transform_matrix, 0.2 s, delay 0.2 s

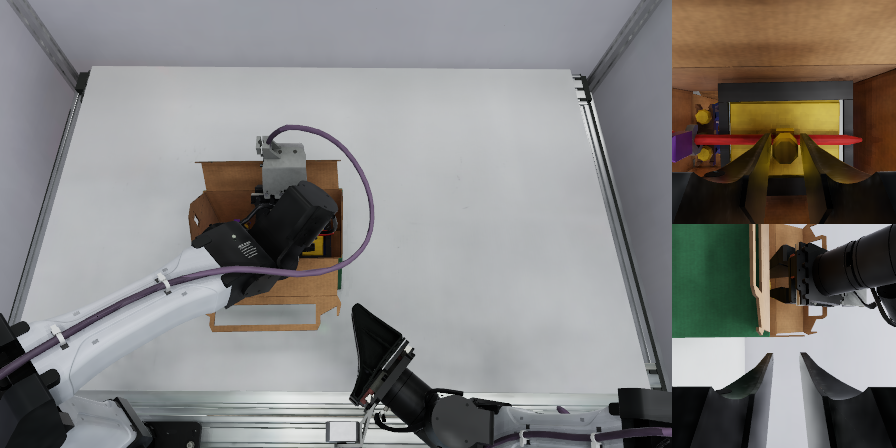R 161 -39 185, 64 77 0, 2 -1 100, 24. L 322 68 150, 75 1 -66, 1 -100 1, 20. Camera 1 -7 860, 42 0 -91, 1 -100 0
right matrix: -0.765 0.020 0.644 0.161 0.644 -0.011 0.765 -0.039 0.022 1.000 -0.004 0.185; gripper: 0.024
left matrix: 0.659 0.014 0.752 0.322 0.014 -1.000 0.006 0.068 0.752 0.007 -0.660 0.150; gripper: 0.020

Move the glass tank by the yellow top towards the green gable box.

right matrix: -0.765 0.018 0.643 0.161 0.643 -0.009 0.766 -0.039 0.019 1.000 -0.005 0.185
left matrix: 0.683 0.005 0.730 0.314 -0.014 -1.000 0.019 0.073 0.730 -0.023 -0.683 0.129; gripper: 0.000
